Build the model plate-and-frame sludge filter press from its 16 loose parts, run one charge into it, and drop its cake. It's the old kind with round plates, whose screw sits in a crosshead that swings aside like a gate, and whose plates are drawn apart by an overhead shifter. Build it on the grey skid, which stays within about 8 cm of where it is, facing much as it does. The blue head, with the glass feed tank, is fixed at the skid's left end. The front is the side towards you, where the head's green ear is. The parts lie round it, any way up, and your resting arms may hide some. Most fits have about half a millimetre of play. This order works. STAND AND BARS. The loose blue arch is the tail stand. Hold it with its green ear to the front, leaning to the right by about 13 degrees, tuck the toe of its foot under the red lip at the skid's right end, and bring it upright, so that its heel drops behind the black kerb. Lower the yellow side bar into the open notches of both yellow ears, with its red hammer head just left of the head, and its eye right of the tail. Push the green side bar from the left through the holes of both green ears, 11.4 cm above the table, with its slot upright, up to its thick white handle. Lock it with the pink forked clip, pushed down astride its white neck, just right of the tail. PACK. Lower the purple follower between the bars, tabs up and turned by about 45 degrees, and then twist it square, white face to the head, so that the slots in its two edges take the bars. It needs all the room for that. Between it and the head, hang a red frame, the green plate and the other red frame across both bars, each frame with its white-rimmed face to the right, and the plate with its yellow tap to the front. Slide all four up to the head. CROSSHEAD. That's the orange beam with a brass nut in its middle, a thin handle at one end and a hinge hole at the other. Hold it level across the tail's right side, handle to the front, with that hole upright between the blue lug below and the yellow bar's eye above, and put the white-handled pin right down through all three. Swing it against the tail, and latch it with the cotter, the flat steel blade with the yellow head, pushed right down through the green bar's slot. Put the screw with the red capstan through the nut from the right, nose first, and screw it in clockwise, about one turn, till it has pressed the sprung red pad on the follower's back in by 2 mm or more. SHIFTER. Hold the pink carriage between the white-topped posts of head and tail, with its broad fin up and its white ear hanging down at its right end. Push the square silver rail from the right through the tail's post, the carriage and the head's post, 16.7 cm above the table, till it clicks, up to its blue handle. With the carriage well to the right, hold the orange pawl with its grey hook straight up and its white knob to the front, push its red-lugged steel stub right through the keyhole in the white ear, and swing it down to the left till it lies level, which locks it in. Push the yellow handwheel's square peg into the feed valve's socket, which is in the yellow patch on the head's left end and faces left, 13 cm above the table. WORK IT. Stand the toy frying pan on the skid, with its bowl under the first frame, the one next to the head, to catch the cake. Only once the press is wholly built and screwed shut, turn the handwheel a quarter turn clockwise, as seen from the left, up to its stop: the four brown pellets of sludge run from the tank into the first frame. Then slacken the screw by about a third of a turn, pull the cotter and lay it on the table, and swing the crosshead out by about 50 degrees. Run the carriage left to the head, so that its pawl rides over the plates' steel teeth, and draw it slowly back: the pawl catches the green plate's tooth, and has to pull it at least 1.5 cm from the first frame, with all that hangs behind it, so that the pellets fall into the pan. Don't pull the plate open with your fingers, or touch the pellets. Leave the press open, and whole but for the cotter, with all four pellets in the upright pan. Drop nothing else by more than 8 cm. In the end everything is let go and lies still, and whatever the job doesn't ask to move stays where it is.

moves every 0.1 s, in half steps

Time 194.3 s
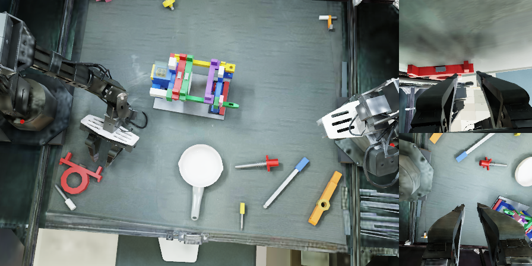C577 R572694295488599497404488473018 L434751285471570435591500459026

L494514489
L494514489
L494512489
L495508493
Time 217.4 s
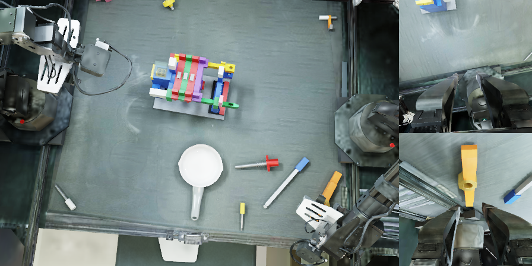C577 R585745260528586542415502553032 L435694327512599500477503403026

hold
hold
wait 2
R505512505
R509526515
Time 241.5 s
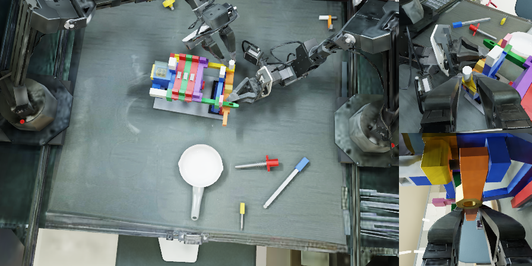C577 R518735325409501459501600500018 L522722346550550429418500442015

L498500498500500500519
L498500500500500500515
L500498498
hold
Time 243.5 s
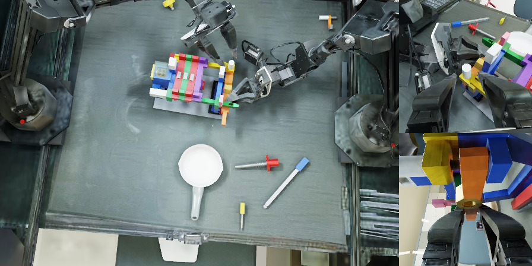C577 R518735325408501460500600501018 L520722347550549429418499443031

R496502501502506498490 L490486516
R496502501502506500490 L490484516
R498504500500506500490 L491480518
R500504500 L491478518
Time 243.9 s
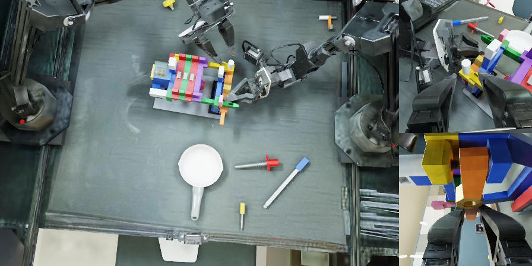C577 R517735325407501463500600502018 L519722349549549428418498443031

R500504500500504498490 L491474518
R500506502500504498490 L491472518
R500506500 L491472518
R500506500 L494478513
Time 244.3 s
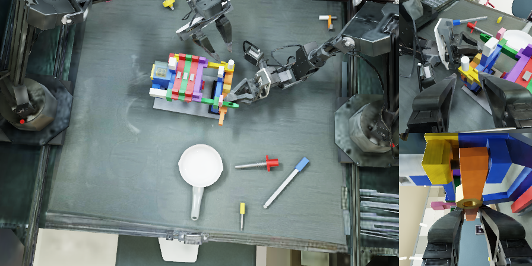C577 R517736326407501464500600502018 L517721351549549428418498443031

R500504500 L497478509
R500504500 L501478508
R502504500 L501478506
R502504500 L501478506
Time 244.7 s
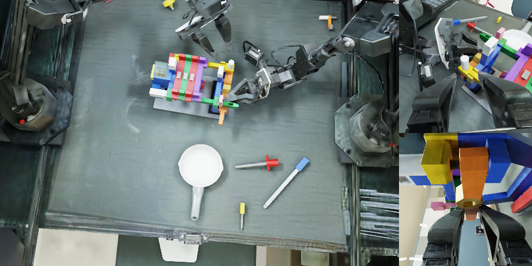C577 R517736326406501465501600502018 L517721351549549428418498443031

R502504500 L501482506
L501484506
L501488504
L500494502
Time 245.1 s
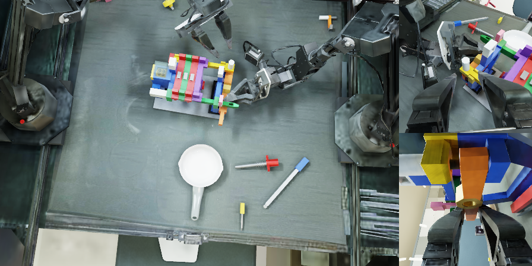C577 R517736326406501465501600502018 L517719352550550429418500443031

hold
R500500500
hold
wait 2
R500498500500500500527
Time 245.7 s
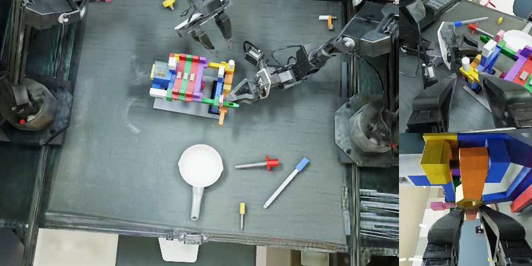C577 R517736326406502465501600502020 L517718352550550429418500443031

R500500500500500500527
R500498500500500502522
R500498498500500502505
hold
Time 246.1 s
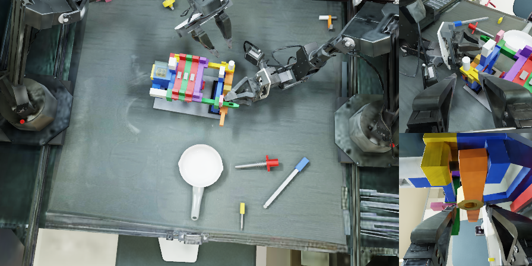C577 R517736326406502465501600502044 L517718352550550429418500443031

hold
hold
hold
hold
hold
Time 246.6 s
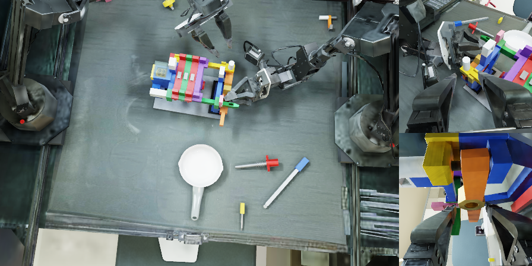C577 R517736326406501465500600502044 L517718352550550429418500442031

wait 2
R524500508
R545500517
R554470530
R550436534498500500500
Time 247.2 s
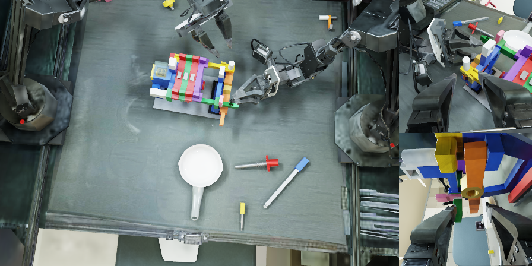C577 R523733327407501464501600501044 L517718352550550429418500442031

R537396506509488503500
R531376479519476505500
R517402432540456508500
R507436406554442509500
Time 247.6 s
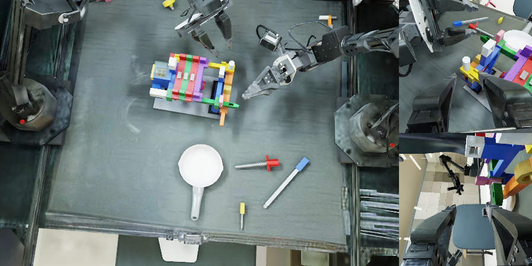C577 R528716323412503452497599511044 L517718352550550429418500442031

R498468393561434512500
R497484393561434516500
R498494403562434520500
R499498409561434524500
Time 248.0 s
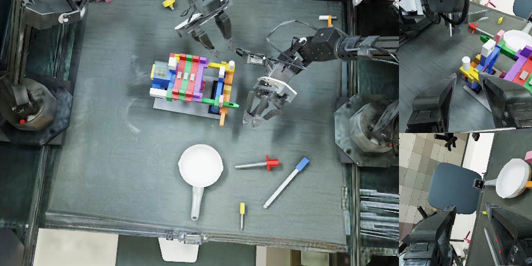C577 R529713304437519424478589541044 L517718352550550429418500443031

R503502418559434529500
R502504425558434531500
R501506433557436535500
R500506437555436538500
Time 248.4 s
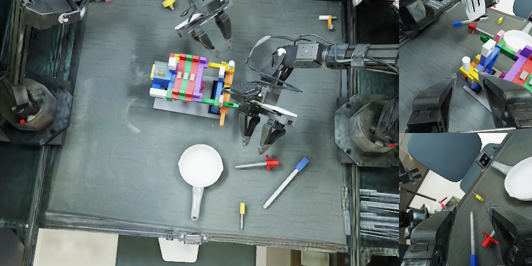C577 R532716287471542414440562551044 L517718352550550429418500443031

R496504442553436540500
R495504446552436542500
R490506449550436546500
R484508454547438549500
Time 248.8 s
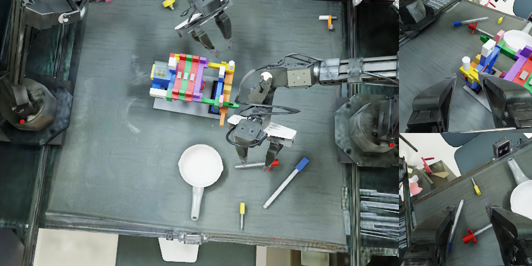C577 R533719277493563423410529533044 L517718352550550429418500443031

R478526455543440550500
R472542456540440548500
R475574470526464532500
R481596483513484516500
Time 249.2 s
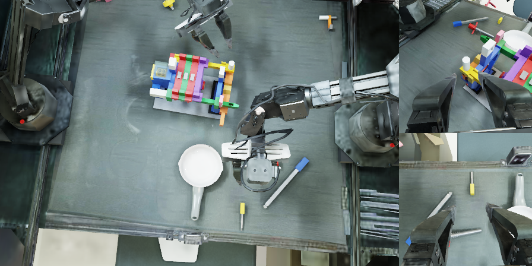C577 R532729269499577436400502503044 L517718352550550429418500443031

R487594492505500505500
R494584489502506500500
R494562479
R496546474
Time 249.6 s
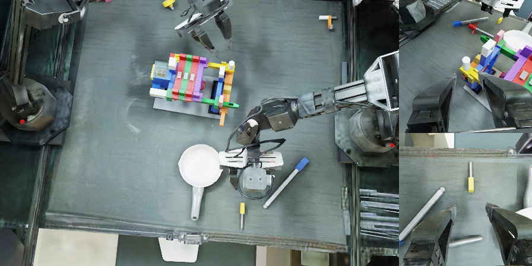C577 R531743267499578437400501503044 L517718352550550429418500443031

R493522481
R492510491
R491502497
R492500501
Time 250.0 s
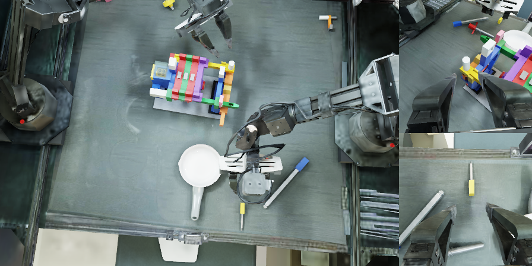C577 R531745265499578437400501503044 L517718352550550429418500443031

R494500501
R494500499
R494498501
R496498501
R496496501
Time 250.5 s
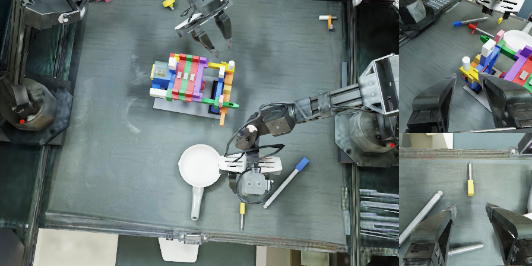C577 R531745265498578437400501504044 L517718352550550429418500443031

hold
hold
hold
R496498501
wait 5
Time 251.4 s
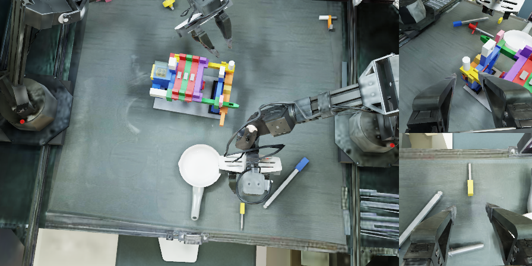C577 R531745265498578437400501505044 L517718352550550429418500442031

R498512490500500502481
R495522483502500502481
R500532474502500500489
R503532469
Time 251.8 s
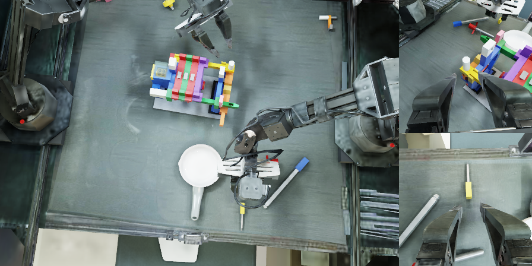C577 R530749263497578438400501506026 L517718352550550429418500442031

R501528471
R501518484
R502514486
R500512486
